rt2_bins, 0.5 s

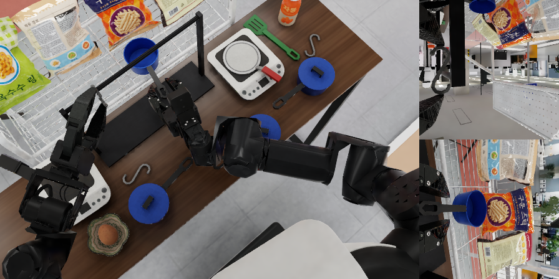R 613 -168 77, 90 -20 -38, -21 -98 0, 37. L 583 -16 284, 53 -85 2, -3 0 100, 78. Camera 174 47 1040, 24 -21 -95, -66 -75 0

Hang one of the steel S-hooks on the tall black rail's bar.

0 128 128 128 128 128 128 151 136 128 117 128 128 128 155
